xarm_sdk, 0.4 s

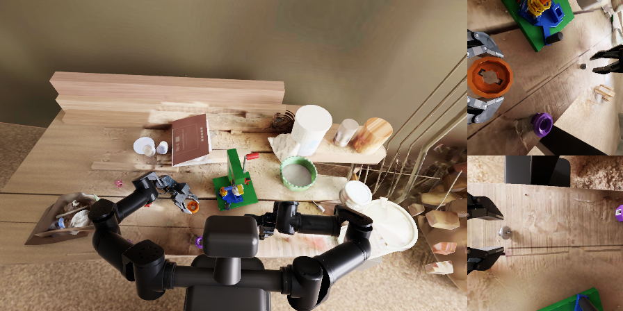R 263 -141 52, -2 26 -97, 100 1 -1, 41. L 378 198 63, -33 -63 -71, -89 45 1, 58. Camera -110 -7 1276, 56 0 -83, 4 -100 2
right.set_servo_cartesian([263.2, -141.0, 52.5, -179.2, -15.1, 90.3])
right.set_gripper_position(329)
left.set_servo_cartesian([377.6, 197.8, 63.1, 179.0, -45.1, -116.1])
left.set_gripper_position(462)

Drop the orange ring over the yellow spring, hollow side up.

right.set_servo_cartesian([263.3, -141.0, 52.6, -179.2, -15.1, 90.3])
right.set_gripper_position(331)
left.set_servo_cartesian([407.8, 151.9, 97.2, 180.1, -45.1, -114.0])
left.set_gripper_position(349)
